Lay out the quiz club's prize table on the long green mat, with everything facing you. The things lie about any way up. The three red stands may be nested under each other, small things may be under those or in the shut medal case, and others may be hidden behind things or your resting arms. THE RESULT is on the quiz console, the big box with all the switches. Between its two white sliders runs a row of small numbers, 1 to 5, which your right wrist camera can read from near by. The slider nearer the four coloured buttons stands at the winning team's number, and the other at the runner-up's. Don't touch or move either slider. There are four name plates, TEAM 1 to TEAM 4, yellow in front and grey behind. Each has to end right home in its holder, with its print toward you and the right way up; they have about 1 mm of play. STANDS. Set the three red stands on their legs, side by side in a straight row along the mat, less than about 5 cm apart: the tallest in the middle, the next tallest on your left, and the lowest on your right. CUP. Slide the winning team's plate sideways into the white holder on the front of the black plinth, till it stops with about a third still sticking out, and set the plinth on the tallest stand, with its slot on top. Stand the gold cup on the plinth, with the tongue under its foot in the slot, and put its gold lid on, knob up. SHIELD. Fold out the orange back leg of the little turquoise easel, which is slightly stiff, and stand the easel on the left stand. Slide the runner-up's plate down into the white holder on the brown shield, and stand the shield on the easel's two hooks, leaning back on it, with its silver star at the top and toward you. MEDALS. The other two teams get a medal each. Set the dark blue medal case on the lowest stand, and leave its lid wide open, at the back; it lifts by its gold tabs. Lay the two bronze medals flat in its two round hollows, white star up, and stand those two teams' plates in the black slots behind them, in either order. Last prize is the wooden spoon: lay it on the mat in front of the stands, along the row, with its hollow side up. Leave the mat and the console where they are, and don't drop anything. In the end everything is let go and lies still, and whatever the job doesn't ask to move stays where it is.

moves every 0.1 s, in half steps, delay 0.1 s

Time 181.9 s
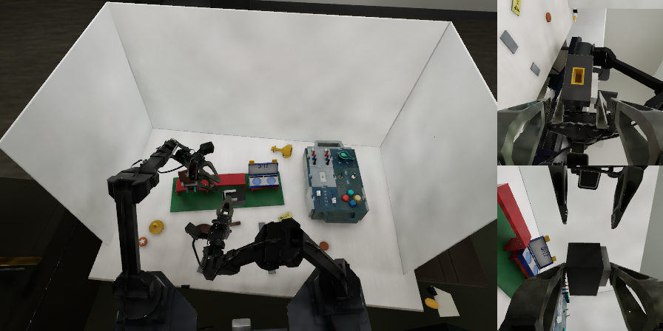C555 R486710363516494598512401492051 L477707374578521441480598509067

R485480494507496510490 L511490489
R489480496504498509490 L508488491
R489482496503498508490 L507488492
R489480496504498509490 L507488492
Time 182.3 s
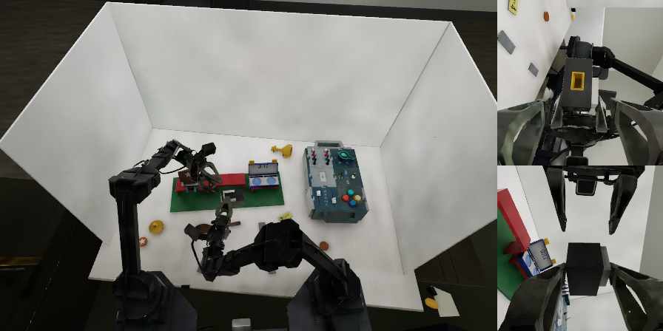C555 R485710363515492599513401490051 L478707373578521440480598508067

R489482496503498508490 L507488492
R491484494503498508490 L505488494
R495488496 L502490496
R497488500 L500490497
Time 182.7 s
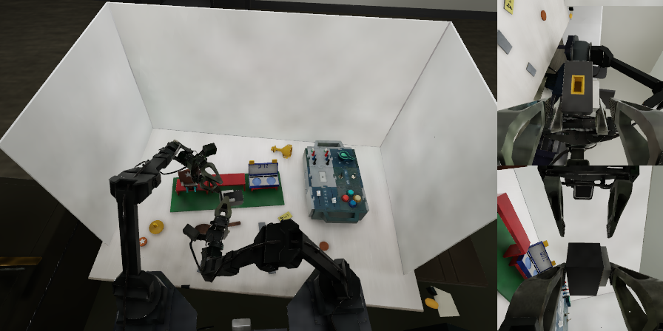C555 R484709362514491599515402489051 L479707372578519440482598508067

R500492503 L500492500
R500494500 L500494500
R500494500
R500496500
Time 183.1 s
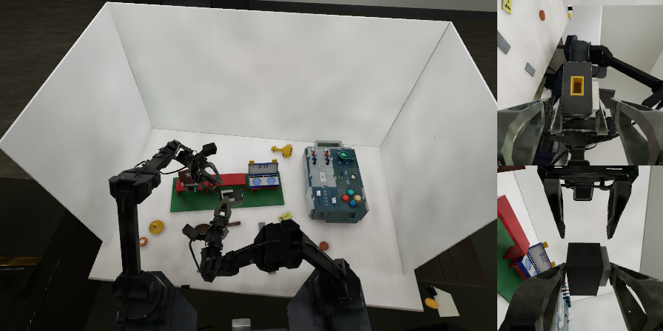C555 R483708362514491599516402489051 L479706372577519440482598508067

hold
hold
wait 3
L514502489503500500500
L525504481
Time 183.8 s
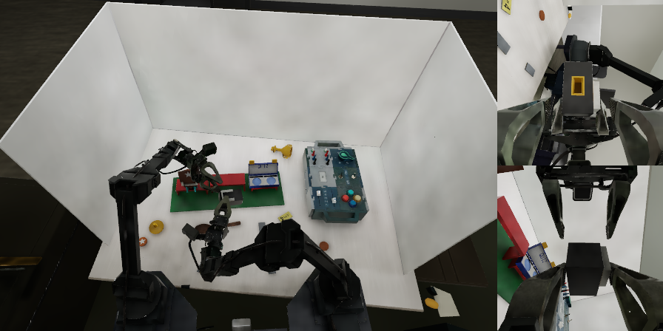C555 R483707362514491599517402489051 L479706372577519440483598509067

L530504480503502500500
L527504482
L522506486
L516506488
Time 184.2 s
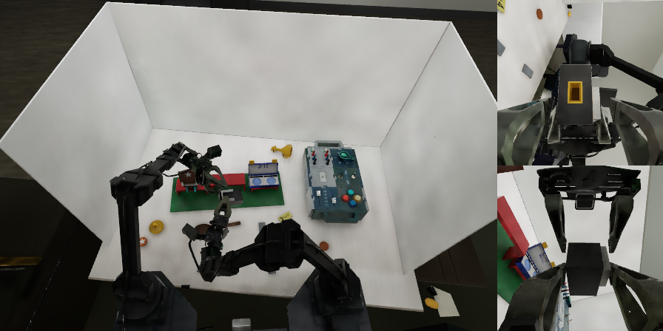C555 R483707362514491599517402489051 L484706369577520439483598510067

L514506489
L510506493
L511506494
L512506493
